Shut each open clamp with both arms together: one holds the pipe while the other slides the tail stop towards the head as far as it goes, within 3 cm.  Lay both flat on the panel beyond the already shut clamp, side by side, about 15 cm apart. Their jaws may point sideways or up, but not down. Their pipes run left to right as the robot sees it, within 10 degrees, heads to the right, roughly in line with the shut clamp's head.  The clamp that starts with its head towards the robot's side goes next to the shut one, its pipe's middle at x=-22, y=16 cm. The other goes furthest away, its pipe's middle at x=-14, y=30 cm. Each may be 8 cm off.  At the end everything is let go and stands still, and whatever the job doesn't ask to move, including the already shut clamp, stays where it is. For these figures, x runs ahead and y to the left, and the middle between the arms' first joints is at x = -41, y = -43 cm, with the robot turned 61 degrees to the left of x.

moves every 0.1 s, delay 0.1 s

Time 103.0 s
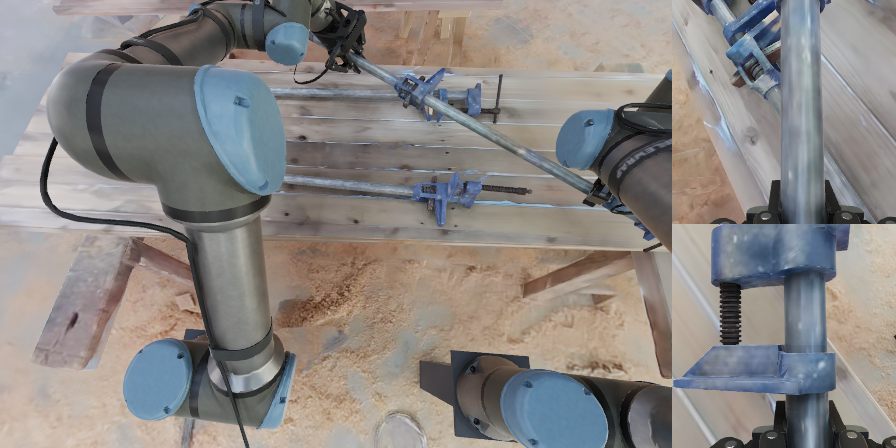C568 R630659327516598486437499423026 L511660427549586513443542429026

R493501511 L484499499
R493502510500497500490 L483500498500497500490
R493501510500497500490 L483500498
R494501510501497500490 L484500498500497500490
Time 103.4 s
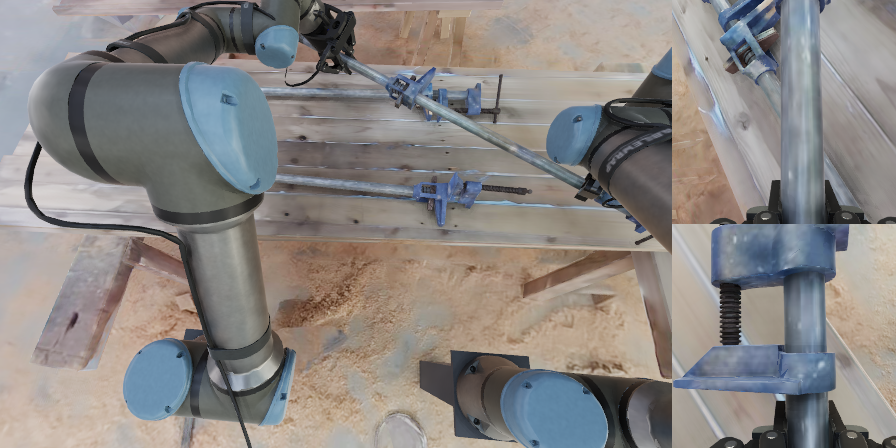C568 R628660331516598487439499421026 L505660427548587514446542427026

R493501510501497500490 L484500499500497500490
R493501510500497500490 L483500498500497500490
R492502510 L483500498500497500490
R493501510500497500490 L483499498
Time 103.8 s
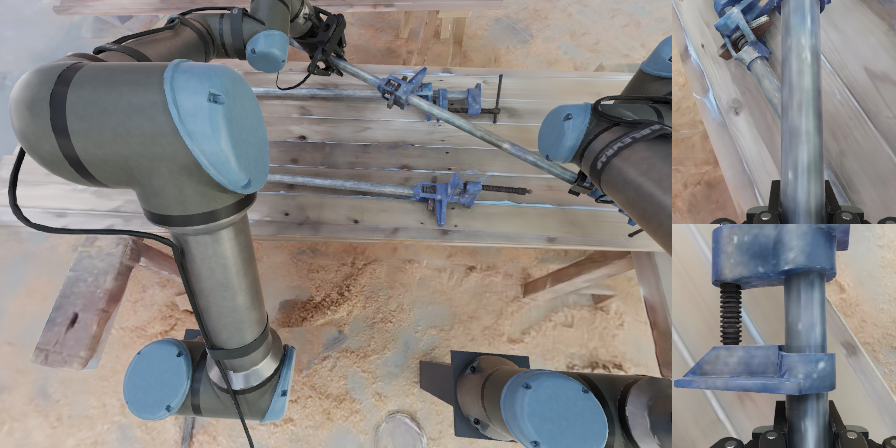C568 R625660334517598488442499418026 L499660426548587516448542425026

R493501510 L484500498500497500490
R493500511500497500490 L483500498500497500490
R492501511500497500490 L483501498500497500490
R492501510500497500490 L484500498500497500490
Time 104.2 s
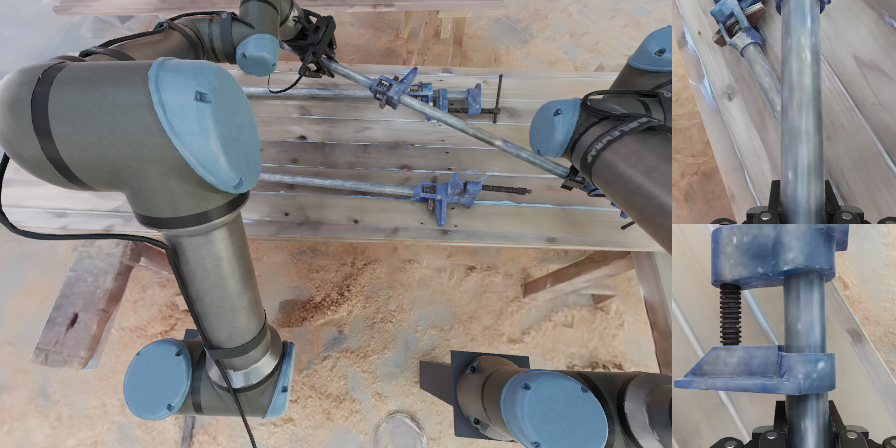C568 R622660338517598488445499417026 L493660426547587517451542424026

R492501510500497500490 L484500498
R492501510 L484500497500497500490
R492501510500497500490 L483501497500497500490
R492501510 L484501497501497500490
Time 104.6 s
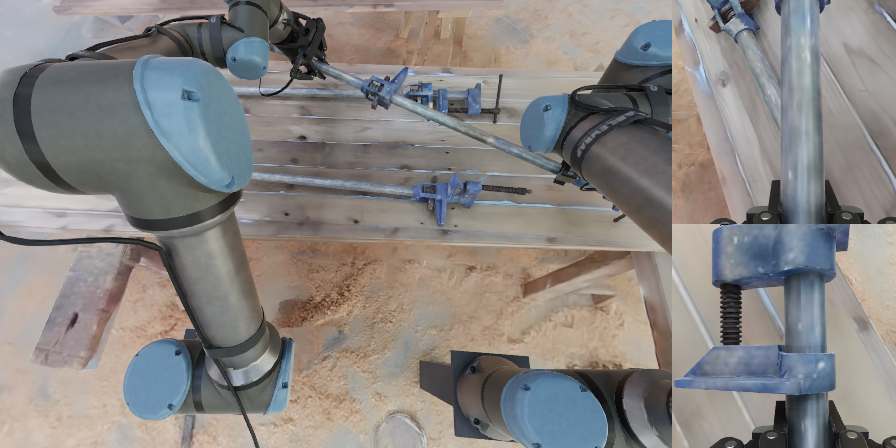C568 R619661341517598489447499415026 L487661425546587519453542422026

R492501511500497500490 L484501498501497500490
R491501511500497500490 L484500498
R491501510500497500490 L484501497500497500490
R491501510500497500490 L484500497
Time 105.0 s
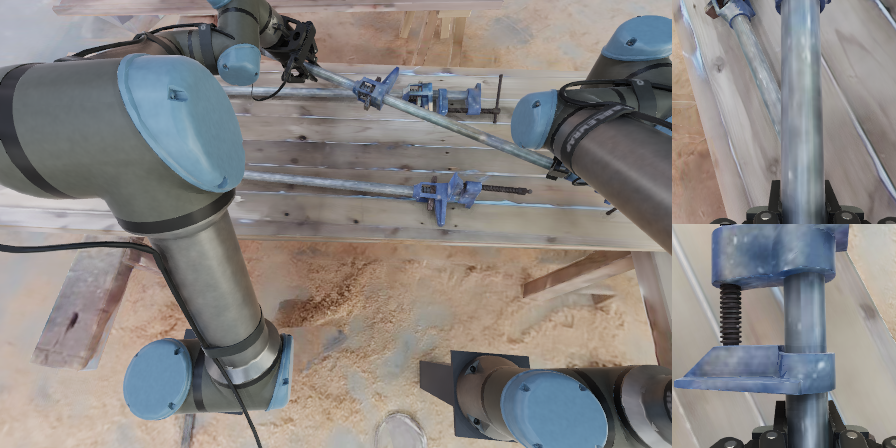C568 R616662345518598489451499413026 L482661424546587521456542421026

R492501510500497500490 L484501497500497500490
R491501510 L484501497500497500490
R491501510501497499490 L484502496
R491501510 L484501497500497500490
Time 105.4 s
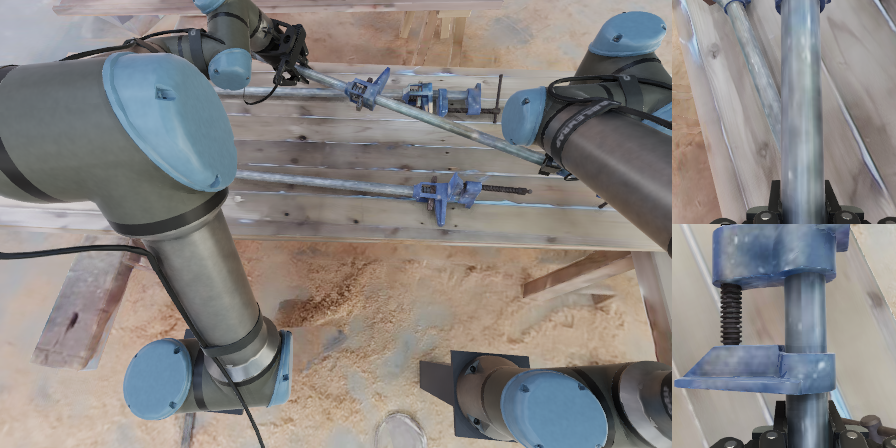C568 R613662348518598490453499412026 L476662423545587522459542419026

R491501510500497500490 L484501497
R491502509500498500490 L484501497500497499490
R490501510500497500490 L483501496
R491502509 L484501496500497500490
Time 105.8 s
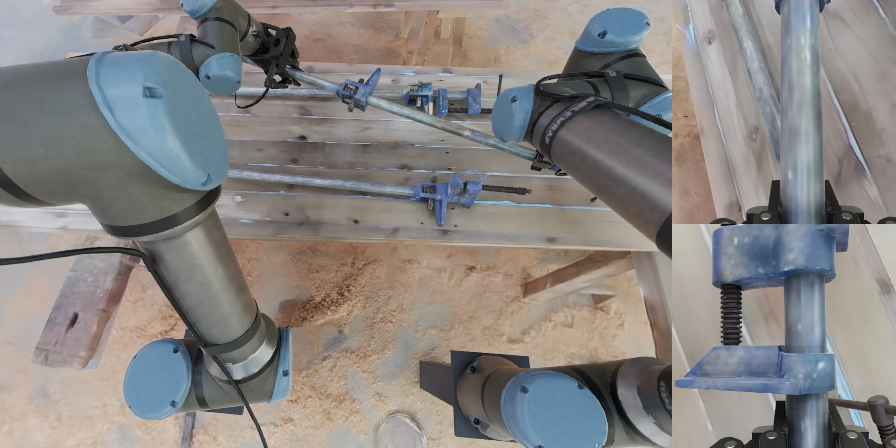C568 R609662352519598491456500410026 L470662422545586524461542418026

R491502509500497500490 L485501496
R490502509 L485502497500497500490
R489501510500497500490 L484502497
R490502509 L484502496500497500490
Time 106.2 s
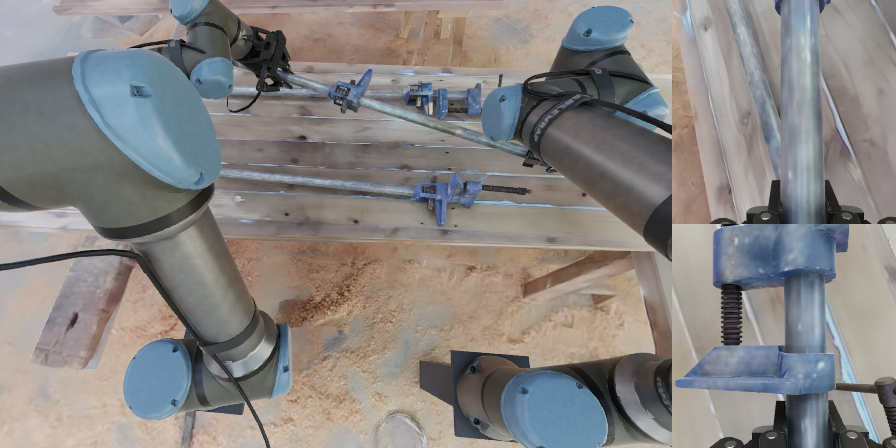C568 R606663355519598491459500409026 L464663421544586525464542417026

R490502509500497500490 L484501496
R490503508 L484502496500497500490
R489502509500497500490 L484502496
R489502508 L485502496500497500490
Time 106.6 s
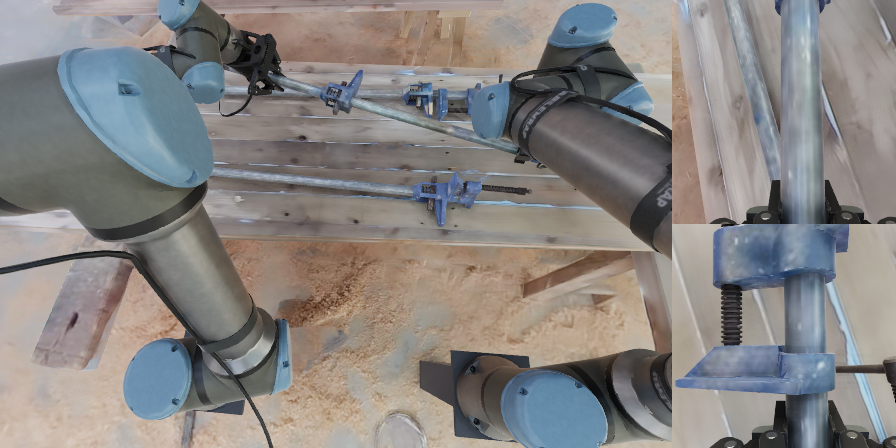C568 R602664357519598492462500408026 L459664419543587526466542416026

R489502509500497500490 L484501496
R489503508 L484502496500498500490
R489503508500497500490 L484502496500498500490
R489503508 L485502496
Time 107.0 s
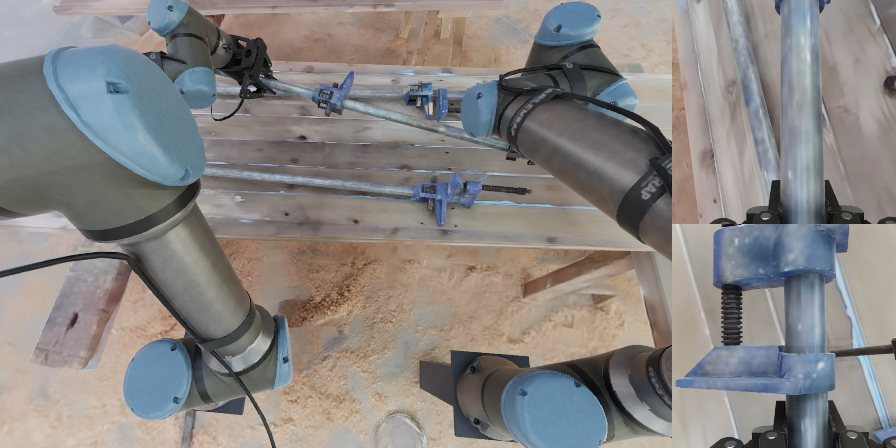C568 R598665360520598492464500407026 L453665418542587527468542415026

R489503508500498500490 L485502496500498500490
R489503507500498500490 L485503495500498500490
R488503507501498500490 L485503495500497500490
R488503507501498500490 L485502496
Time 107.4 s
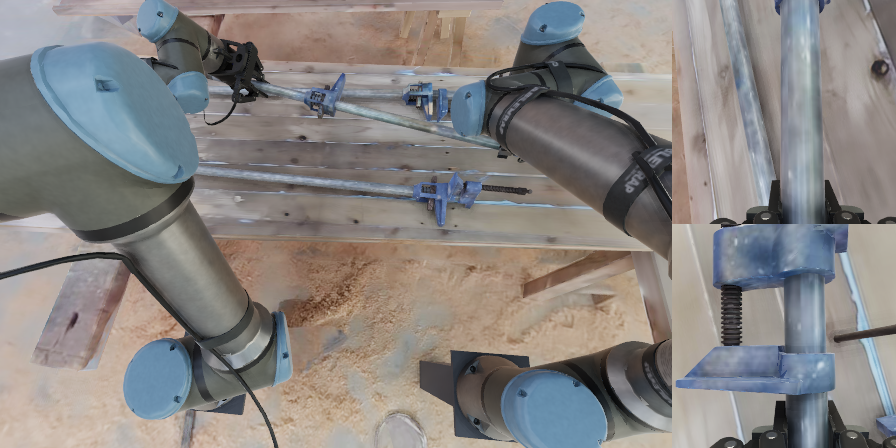C568 R594666363520598493467500406026 L447666416541587528471542414026

R488503508500498500490 L484502496500498500490
R488504507500497500490 L485503495500498500490
R488503507 L485503495
R489504506500498500490 L486503495501498500490
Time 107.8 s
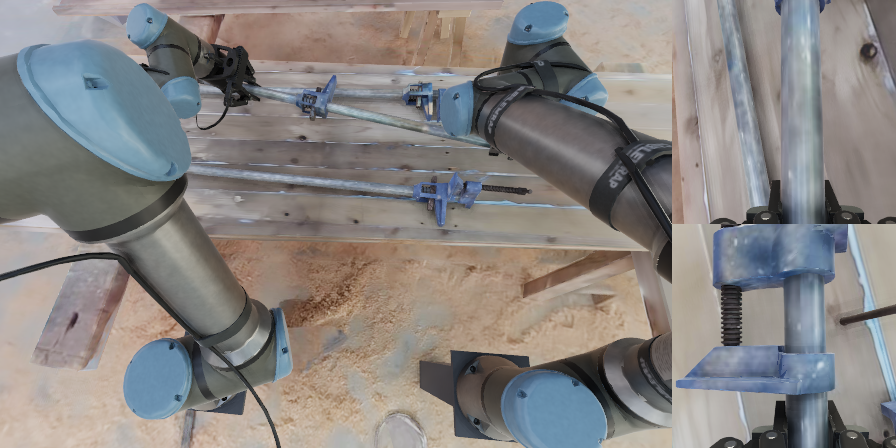C568 R590667365520598494470500405026 L442667415540587529473542413026

R488504506500498500490 L485504495500498499490
R488504507 L485504495500498499490
R487504506500498500490 L485503495500498500490
R489504506500498500490 L486504494
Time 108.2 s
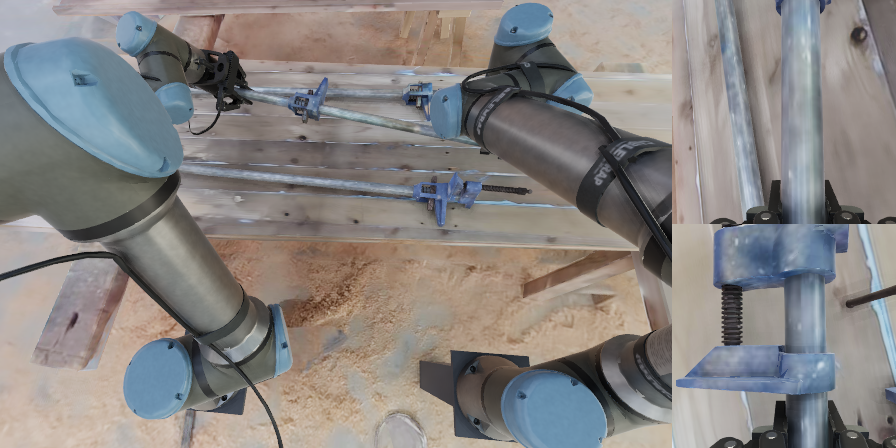C568 R586669367520598494472500404026 L436669413540587530476542413026

R488503506 L485504495500498500490
R488503506500498500490 L485504495500498500490
R488504506500498500490 L485504494500497500490
R488504506 L486504494
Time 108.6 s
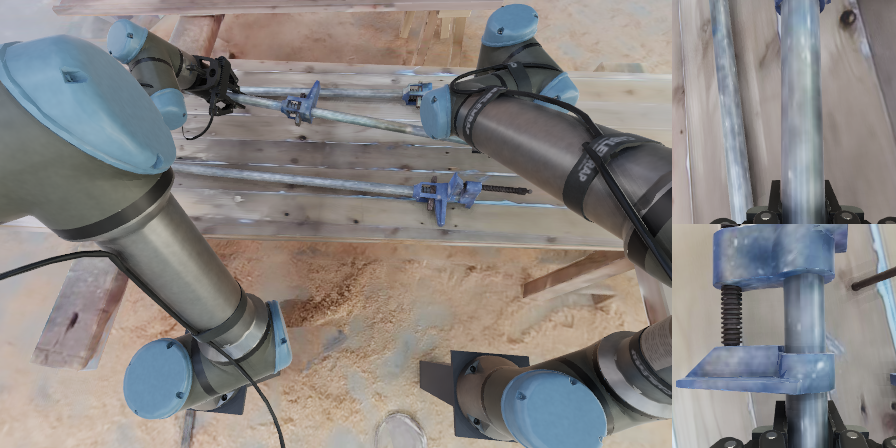C568 R581670369520598494474500403026 L431670411539587531478542412026

R488504506500498500490 L486504495500498499490
R488504506500498500490 L486505495
R488504505500497500490 L486505494500498499490
R488504505 L486505494
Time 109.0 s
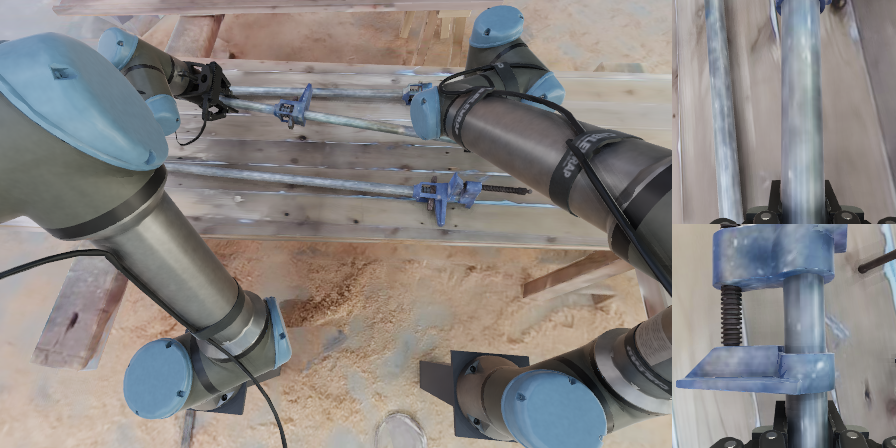C568 R577672371520598495476500403026 L426672409539586532480542412026

R488503505500498500490 L486505494500498500490
R488503505500498500490 L486505494500498500490
R488503505 L486506494
R488503505500498499490 L486506494500498499490
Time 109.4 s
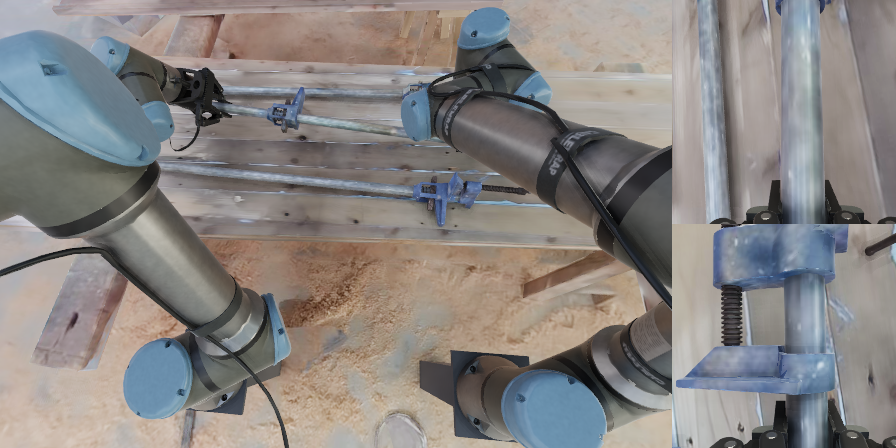C568 R573673372521598495479500402026 L420674407538586533482542411026

R488503505 L486506494
R488503505500498499490 L487507494500498499490
R488503504 L487507494
R488503504500498499490 L487508494500498499490
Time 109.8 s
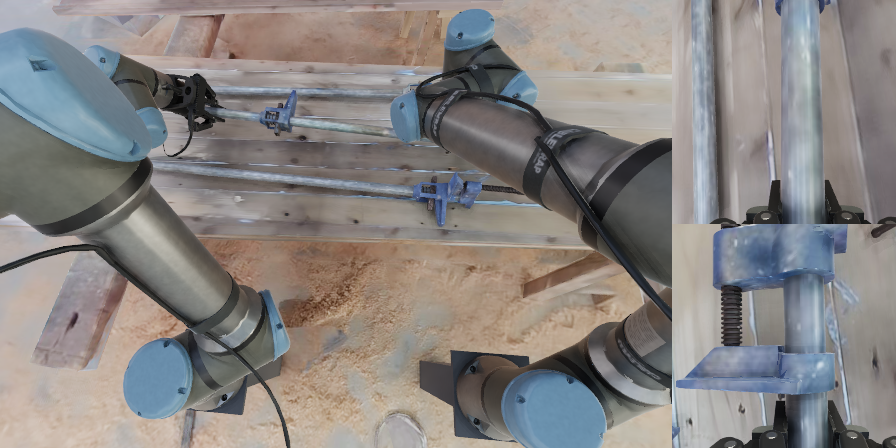C568 R568674374522598495481500402026 L415676405538586534484542411026

R488503504500498499490 L487508493
R489504504 L488509493500498499490
R489505503500498500490 L488509494500498499490
R489505503 L489509494
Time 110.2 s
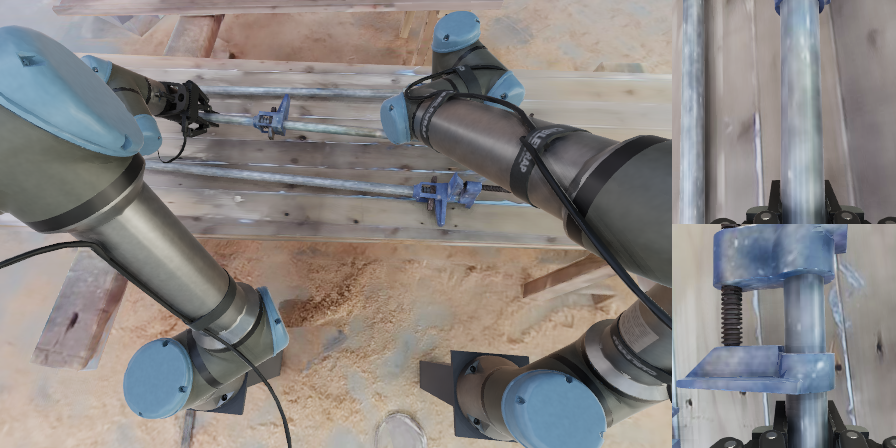C568 R564676375523597496483500401026 L410678403537586535487543411026

R492503503 L492507496
R496506502 L496505498499499500490
R498508501500499501490 L499505499
R498510501 L499506499499499501490
